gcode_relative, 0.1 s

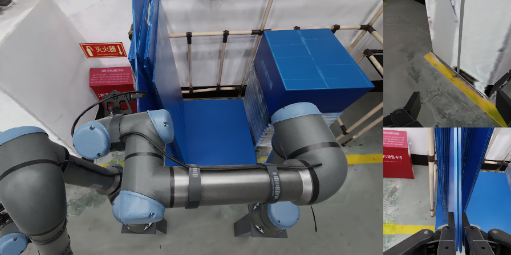R 257 239 1117, 70 -2 -71, 7 -99 10, 9. L 16 843 780, 52 68 -52, 79 -61 -1, 88. Camera -136 37 1665, 54 3 -84, 3 -100 -2

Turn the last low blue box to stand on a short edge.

T1 G91 G1 X1.4 Y0.2 Z0.7 A0.0 B0.0 C0.0 S0.0
